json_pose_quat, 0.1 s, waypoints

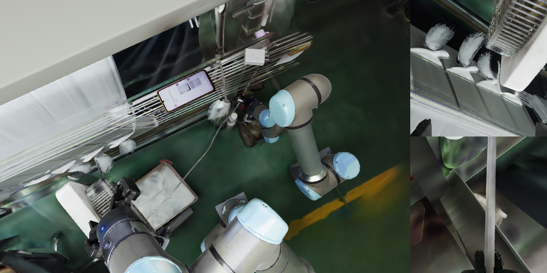R 545 -82 302, 70 0 -71, 43 79 43, 8. L 269 536 1096, 50 35 -79, -58 81 -1, 88. Camera 211 318 1667, 16 -8 -98, -45 -89 0
{"right": {"position": [0.545, -0.082, 0.302], "rotation": [0.359, 0.299, 0.875, 0.125], "gripper": 0.008}, "left": {"position": [0.269, 0.536, 1.096], "rotation": [0.311, -0.290, 0.900, 0.096], "gripper": 0.088}}

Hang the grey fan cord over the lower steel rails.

{"right": {"position": [0.541, -0.090, 0.317], "rotation": [0.361, 0.306, 0.872, 0.123], "gripper": 0.000}, "left": {"position": [0.269, 0.535, 1.096], "rotation": [0.311, -0.292, 0.899, 0.098]}}
